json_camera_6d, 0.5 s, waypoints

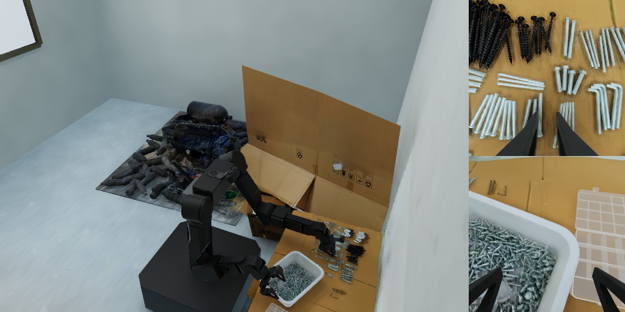R 214 621 1659, 71 69 10, -41 53 -74, 99. L 535 531 1924, 49 82 29, -39 50 -77, 20. Camera 1546, 0 -83 -56
{"right": {"position": [0.214, 0.621, 1.659], "rotation": [0.570, -0.485, -0.663, -0.411, 0.531, -0.741], "gripper": 0.099}, "left": {"position": [0.535, 0.531, 1.924], "rotation": [0.779, -0.261, -0.570, -0.394, 0.504, -0.768], "gripper": 0.020}}

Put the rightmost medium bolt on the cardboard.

{"right": {"position": [0.214, 0.621, 1.659], "rotation": [0.570, -0.485, -0.663, -0.411, 0.531, -0.741], "gripper": 0.099}, "left": {"position": [0.528, 0.541, 1.941], "rotation": [0.790, -0.244, -0.562, -0.390, 0.509, -0.768], "gripper": 0.019}}
